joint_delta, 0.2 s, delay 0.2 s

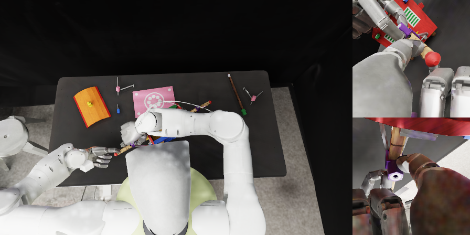R joints 92 -4 -23 81 -116 2 26, 322 163 116, -4 9 -99, -3 -100 -9, 16, tips -39 -81 197, -36 -102 195, -20 -74 103, 1 -77 96, 20 -84 87. L joints 58 -83 -7 102 7 22 -28, 290 223 97, -4 -100 -4, -2 5 -100, 12, tips -41 82 195, -40 103 196, -20 74 102, 0 76 96, 18 82 86. Camera 58 -20 1217, 33 -2 -94, -3 -100 1

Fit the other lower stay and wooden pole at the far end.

R500500500500500500500484t500500500i500500500m500500500 L502507501501502493498488t500499500i500500500m500500500
